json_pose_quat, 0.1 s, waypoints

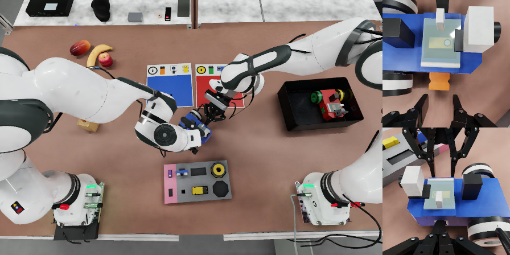R 307 -46 42, -54 46 -71, 65 76 -1, 1. L 203 45 30, 19 -17 -97, -65 -76 1, 39. Camera -56 18 936, 36 1 -93, 0 -100 -2
{"right": {"position": [0.307, -0.046, 0.042], "rotation": [0.360, -0.323, -0.866, -0.129], "gripper": 0.001}, "left": {"position": [0.203, 0.045, 0.030], "rotation": [0.048, 0.931, -0.341, 0.121], "gripper": 0.039}}

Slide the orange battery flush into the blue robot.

{"right": {"position": [0.308, -0.046, 0.042], "rotation": [0.363, -0.323, -0.864, -0.131], "gripper": 0.000}, "left": {"position": [0.201, 0.047, 0.031], "rotation": [0.047, 0.931, -0.340, 0.124]}}
